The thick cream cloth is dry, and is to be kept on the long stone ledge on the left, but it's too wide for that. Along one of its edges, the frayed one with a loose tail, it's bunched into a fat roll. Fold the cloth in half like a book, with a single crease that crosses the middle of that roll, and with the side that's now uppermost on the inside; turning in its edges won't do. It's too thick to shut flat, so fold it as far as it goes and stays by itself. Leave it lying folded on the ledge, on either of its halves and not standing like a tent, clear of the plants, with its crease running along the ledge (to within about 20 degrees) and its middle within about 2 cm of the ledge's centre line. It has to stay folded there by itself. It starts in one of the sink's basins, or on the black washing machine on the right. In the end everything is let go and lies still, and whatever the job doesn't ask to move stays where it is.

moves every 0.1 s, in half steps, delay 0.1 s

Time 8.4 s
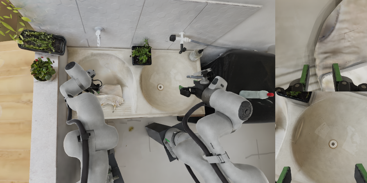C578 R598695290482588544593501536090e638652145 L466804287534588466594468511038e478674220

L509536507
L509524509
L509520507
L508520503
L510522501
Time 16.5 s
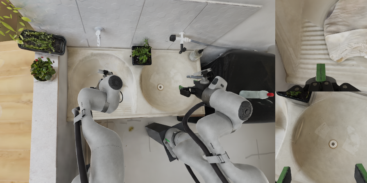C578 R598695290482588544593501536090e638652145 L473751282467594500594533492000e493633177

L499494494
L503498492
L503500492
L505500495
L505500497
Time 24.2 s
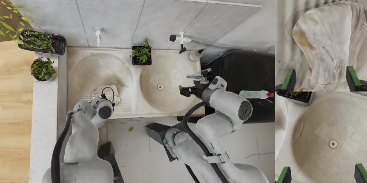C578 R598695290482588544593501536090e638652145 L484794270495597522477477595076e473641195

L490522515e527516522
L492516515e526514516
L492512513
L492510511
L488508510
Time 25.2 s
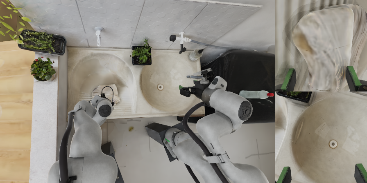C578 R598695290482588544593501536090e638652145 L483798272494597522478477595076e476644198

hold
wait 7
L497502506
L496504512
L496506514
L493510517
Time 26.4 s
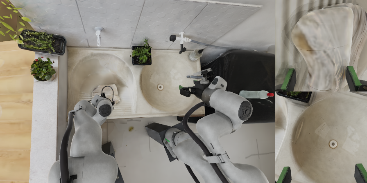C578 R598695290482588544593501536090e638652145 L483798272494597522478477595076e476644198

L493514519
L493516521
L493516517
L496516512500500500460
L499514508498500500460e504512513
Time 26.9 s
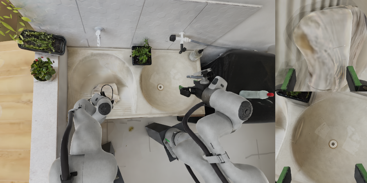C578 R598695290482588544593501536090e638652145 L482799275493597523477476594074e476645200

L499512506498500500460
L499510504500500500460
L498510500498500500460
L498512498498502500460
L498510498498502500460
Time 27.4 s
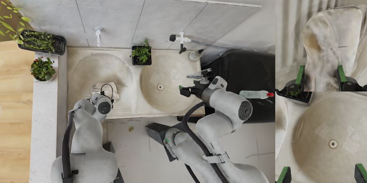C578 R598695290482588544593501536090e638652145 L482799276494597523477476594048e477646201

L498508498498500500460
L500508498
L500508498
L500506500
L500506500
L500506500
L500506500
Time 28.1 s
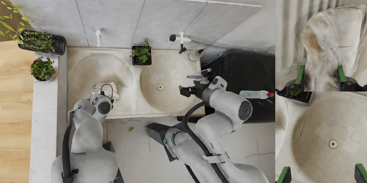C578 R598695290482588544593501536090e638652145 L482800276494597522477477595048e476646201

L500504500
L500504500
L500504500
L500504500
L500504500
L500504500
L500504500
L500504500
hold
R496500501e502498502
R487504504497502504500e507492511
R470508510495504509500e513482522
R449516515492508517500e521470539
R426522522486512524500e528456559
R405532527479516531500e533444579
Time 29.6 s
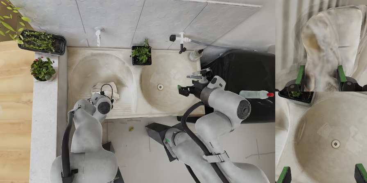C578 R595696290480588543594505534090e639650147 L482800276494597522477477595048e476646201

R391540529475520535500e534434600
R376546531468526538500e530428617
R367554529464530537500e520424632
R357562526458536536500e506422644
R352572521455540532500e490424654
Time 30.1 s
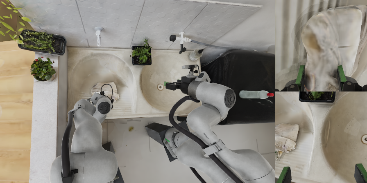C578 R576704293466588534594529518090e644641162 L482800276494597522477477595048e476646201

R346582516453544530500e471428660
R345594510452548525500e453434663
R346604504451554519500e430440662
R351614497449558515500e411450657
R358622492452560509500e390460646
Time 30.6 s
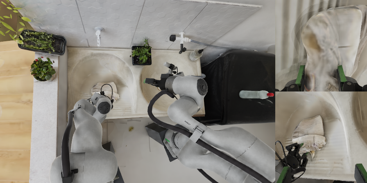C578 R549720293458588519587546482090e640630188 L482800276494597522477477595048e476646201

R367628485455562504500e372472633
R377632482460564498500e358482615
R388634478466566495500e347494595
R398632477473566494500e342504576
R411630475479564493500e339514556
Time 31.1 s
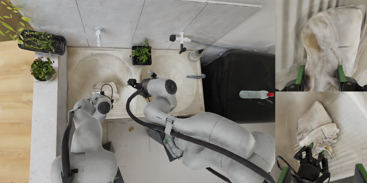C578 R526743287461591511571538441090e620625208 L482800276494597522477477595048e476646201

R422624477485562492500e341522536
R434616479491560491500e348530519
R442606480495556493500e356536504
R448592480501554496500e365538487
R456580486505548497500e376540474
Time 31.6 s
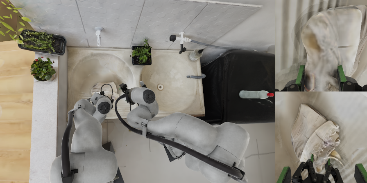C578 R514764281470594516547529417090e595629214 L482800276494597522477477595048e476646201

R463566493508542497500e391540468
R472554498508536499500e409538469
R479542503508532501500e428534469
R483530504508524501500e445526474
R487518504506518501500e462518480
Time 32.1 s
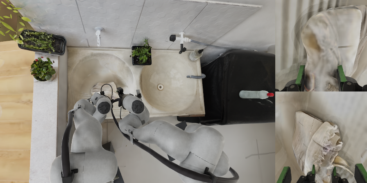C578 R509776278476594525529531410090e578635210 L482800276494597522477477595048e476647201

R491508505504512501500e480510487
R495500503502508502500
R497496504
R498496502
R498496502
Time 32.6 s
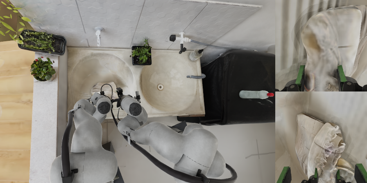C578 R508778279478593528523533409090e574637208 L482800276494597522477477595048e476647201

hold
hold
hold
hold
hold
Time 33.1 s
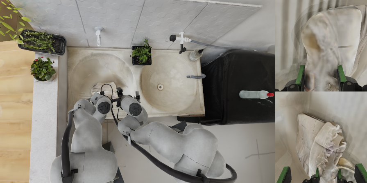C578 R507777279478593529522534408090e574637208 L482800276494597522477477595048e476647201

hold
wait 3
L500504498500500502514
L500504498500500502507
L500502498500500502507
hold
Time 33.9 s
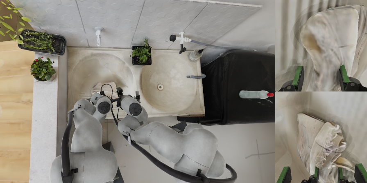C578 R508777279478593529522534408090e574637208 L481800276494597522477477595055e476647201

L501500496
L501500496
L501500496
L501500496
L501500496
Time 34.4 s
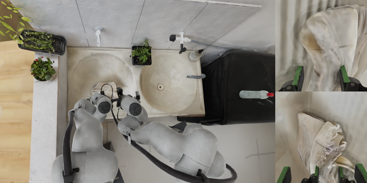C578 R507777279477593529522534408090e574637208 L482800276493597522478477595055e477647202

L501500496
L495490493500506500500
L487482490500514502500
L481472489499520504500
L476464486497524504500
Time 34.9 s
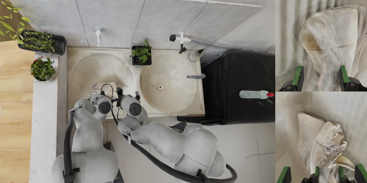C578 R507777279477593529522534408090e574637208 L481800276493597522480477595055e477647201

L476464486498518502460
L478466487498512502460
L480470487499508504460
L484474488499504504460
L485474490499504504460
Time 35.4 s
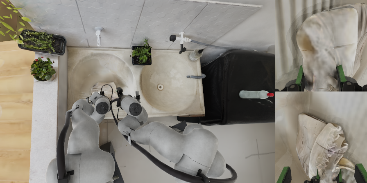C578 R507777279477593529522534408090e574637208 L480799276495597522488477597047e474646200

L485474492499502504460
L485474492
L489478494
L498484502
L503490505
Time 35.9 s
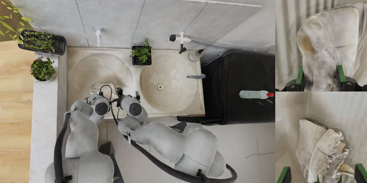C578 R508777279477593529522534408090e574637208 L478797274493597522489478597047e473644198

L507498505
L507502505
L505506505
L503506505
L503506505
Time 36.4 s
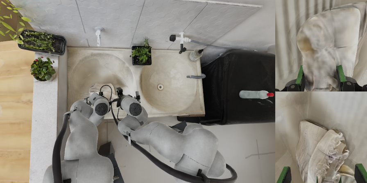C578 R507777279477593529522534408090e574637208 L478795274493597522489477597047e473643197

L503506505
L503506505
L503506505
L501506504
L501506504
L501504506
L501502506
L501502504
L501500504
hold
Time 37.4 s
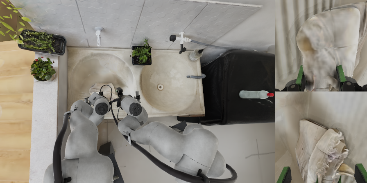C578 R508777279477593529522534408090e574637208 L478796274493597522489477597047e472643197

hold
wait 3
L501494506488500498490
L500488512476498497490
L493482517466500497490
L489478521462502497490
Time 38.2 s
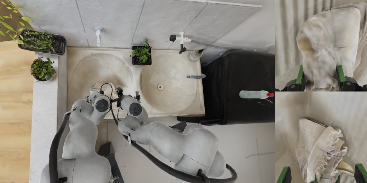C578 R508777279477593529522534408090e574637208 L479795275494599516487483598047e470644198

L489478521458504496490
L493482521458504494490
L497484522456504494490
L497486522456504494490
L498494516468504495490
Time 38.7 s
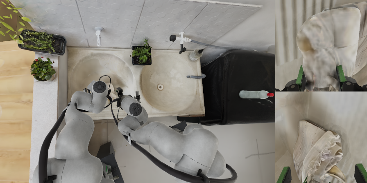C578 R508777279477593529522534408090e574637208 L478791279496600495486504599047e463645198

L499500510479504495490
L500504502486504496490
L499504494490504497490
L499502492492504497490
L499500490494504497490
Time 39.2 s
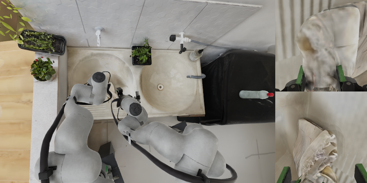C578 R508777279477593529522534408090e574637208 L478790282498599483486516598047e462649203

L499500492496504497490
L499500492
L499500494
L501500496
hold
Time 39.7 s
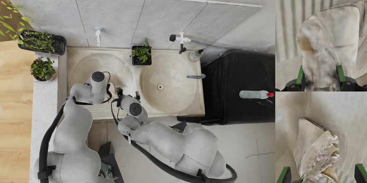C578 R508777279477593529522534408090e575636208 L478790281499598481487518598046e461650203

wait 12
R517476492
R534452487
R545436480
R536446471
R540440459498496502460 L497480495
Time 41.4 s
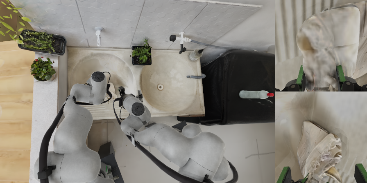C578 R512771280478593530524535409090e579634205 L478790281499598481488519597046e461649203

R546430458502488500460 L495462493
R548418464508476499460e600468423 L493444489
R548406462514464498460e603474400 L490430484
R546394462518450499460e605484376 L487422480
R546380464522440499460e595504330 L485420480
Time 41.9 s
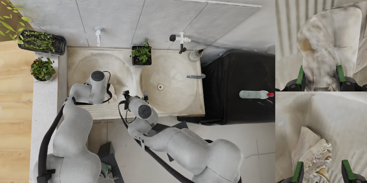C578 R520765275480594528530533411054e590629197 L478785281499598481487519597046e462647200

R541364469528434500460e584528282 L485418480
R534346475534430503460e575558242 L485418480
R512354486533444507470e556564262 L486438484
R508348489537446507480e557586260 L486432482
R509352491537450507489 L485422480502502500490
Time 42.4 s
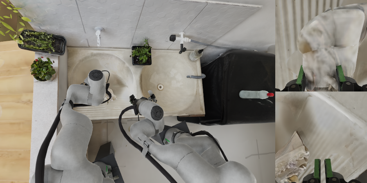C578 R530757268475594523557533425006e598631177 L477773279499598481487519597046e464641193

R517358494538450505500 L485408478502502498490
R523362493538452505500e540640304 L481396477503504496490
R523364493536452505500e537648325 L479392475
R523366491536452505500 L479392475504504499490
R511388495531466507500 L485420480
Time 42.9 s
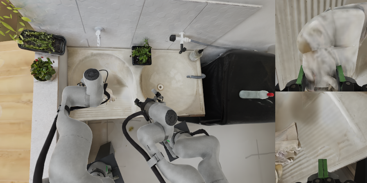C578 R537742265469592524577539450000e604646148 L476759276502598481489519598046e466635185

R496412499525478508500e523584424 L488450484
R484434500519488509500e519556452 L492474489
R477444503515494510500 L493490493
R475448507513496510500 L492492497
R473450506513496510500 L492492499
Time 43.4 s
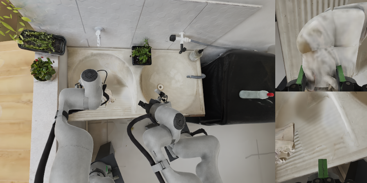C578 R541735264467591527583541462000e605658137 L475752274501598482490519598046e469632179

R473456504511498510500 L494490501
R478466501507498507500 L496490501
R486480500505500505500 L498492500
R494492501 L500496498
hold
